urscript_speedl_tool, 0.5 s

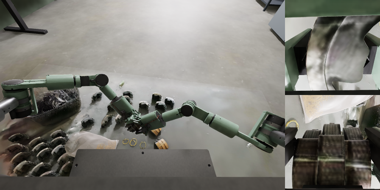R -59 716 348, -78 63 5, -58 -75 31, 69. L -32 724 383, 58 76 -31, -78 62 6, 35. Base. Camera 928, 0 77 64, 100 0 0

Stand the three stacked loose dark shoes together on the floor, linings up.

speedl(in_tool([0.000, 0.000, 0.000, 0.00, 0.00, 0.00]), a=5) # right
rq_move(70) # right
speedl(in_tool([0.000, -0.007, -0.005, 0.01, 0.00, -0.01]), a=5) # left
rq_move(99) # left
set_base([0.000, 0.000, 0.000])
